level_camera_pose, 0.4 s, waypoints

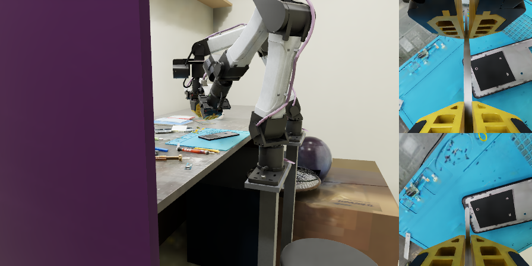R 0 153 1119, 1 100 -1, 93 0 36, 4. L 30 152 1040, -25 71 66, 93 -1 36, 6. Camera 250, 0 20 98, 100 1 0
R500538530501600499593500536004 L507538510475571566593499536006

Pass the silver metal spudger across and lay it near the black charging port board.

R500537530501600499593500536083 L507538510475571566593499536000
